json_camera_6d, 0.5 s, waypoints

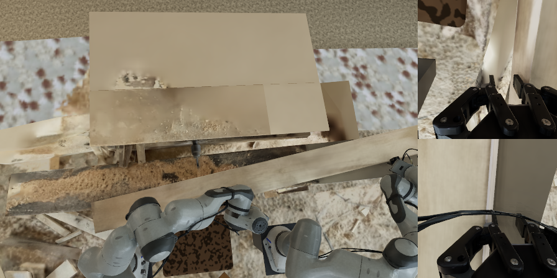R 998 150 1471, 16 -9 98, 29 96 4, 35. L 180 339 1418, -8 -3 100, -22 -97 -5, 34. Camera 1489, 1 -24 -97
{"right": {"position": [0.998, 0.150, 1.471], "rotation": [0.945, -0.276, -0.176, 0.286, 0.957, 0.037], "gripper": 0.035}, "left": {"position": [0.180, 0.339, 1.418], "rotation": [-0.973, 0.222, -0.067, -0.219, -0.975, -0.047], "gripper": 0.034}}

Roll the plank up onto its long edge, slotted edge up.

{"right": {"position": [0.998, 0.155, 1.470], "rotation": [0.946, -0.270, -0.179, 0.282, 0.958, 0.044], "gripper": 0.035}, "left": {"position": [0.180, 0.338, 1.418], "rotation": [-0.974, 0.218, -0.065, -0.215, -0.975, -0.050], "gripper": 0.035}}
